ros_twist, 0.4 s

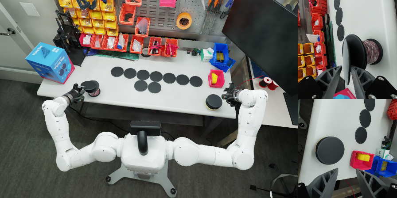R 408 -514 220, 54 10 -83, 82 16 55, 33. L 442 468 139, 80 -28 -53, -51 17 -85, 16. Camera -194 -13 1202, 48 1 -88, 5 -100 2

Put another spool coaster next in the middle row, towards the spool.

right_twist: {linear: {x: 0.000, y: 0.000, z: 0.000}, angular: {x: 0.00, y: 0.00, z: 0.00}}
right_gripper: {position: 0.032}
left_twist: {linear: {x: 0.006, y: -0.001, z: 0.051}, angular: {x: 0.01, y: 0.01, z: 0.00}}
left_gripper: {position: 0.000}
